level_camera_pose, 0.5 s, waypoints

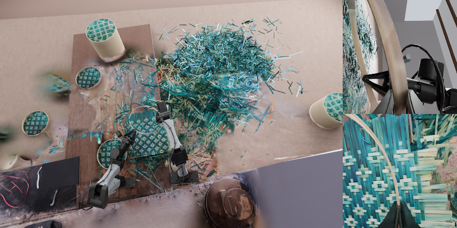R -127 1273 426, -22 95 24, 97 23 2, 3. L -310 1206 321, 51 -10 86, -6 -99 -9, 14. Camera 1453, -4 94 34, 100 5 0
R468818356478595524597523502003 L423801330551490586494401491014

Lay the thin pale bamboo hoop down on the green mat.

R468818356478595523597522502000 L423801331551490586494401491028
